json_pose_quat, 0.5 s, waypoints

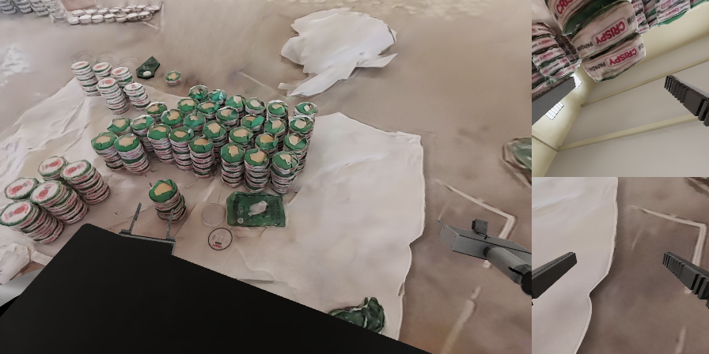R 657 -386 162, 75 1 -67, 2 -100 1, 92. L 413 500 152, 94 30 13, -33 84 43, 92. Base. Head 20 52. Camera 142 23 848, 58 22 -78, 34 -94 -1
{"right": {"position": [0.657, -0.386, 0.162], "rotation": [0.001, 0.912, 0.013, 0.409], "gripper": 0.092}, "left": {"position": [0.413, 0.500, 0.152], "rotation": [0.698, 0.045, 0.659, 0.277], "gripper": 0.092}, "base": [0.000, 0.000, 0.000], "head": [0.348, 0.907]}

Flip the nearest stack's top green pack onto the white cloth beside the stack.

{"right": {"position": [0.657, -0.386, 0.161], "rotation": [0.001, 0.912, 0.013, 0.410]}, "left": {"position": [0.419, 0.502, 0.146], "rotation": [0.768, -0.098, 0.622, 0.120]}, "base": [0.000, 0.000, 0.001], "head": [0.346, 0.906]}
